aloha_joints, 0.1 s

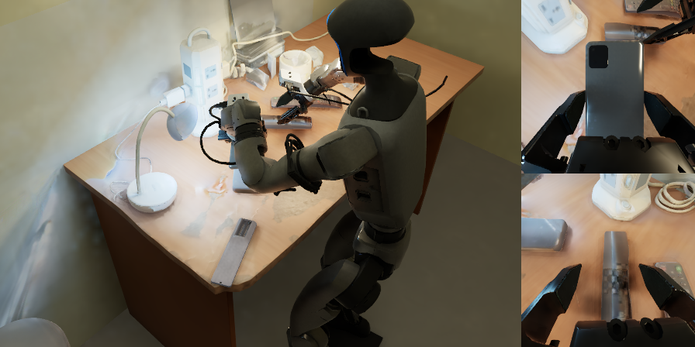R joints -22 -55 13 4 43 32 26, 321 -215 52, 62 41 -67, 52 -85 -4, 81. L joints -65 20 -32 6 -15 78 -41, 318 -34 90, 17 -59 -79, -88 -45 15, 78. Camera -218 807 898, 37 -63 -68, -86 -51 0
[-1.130, 0.352, -0.557, 0.101, -0.255, 1.363, -0.710, 0.95, -0.378, -0.964, 0.230, 0.074, 0.751, 0.559, 0.458, 0.99]

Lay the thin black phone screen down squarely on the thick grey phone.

[-1.250, 0.298, -0.672, 0.369, -0.179, 1.277, -0.685, 0.76, -0.382, -0.971, 0.229, 0.089, 0.738, 0.555, 0.448, 1.00]
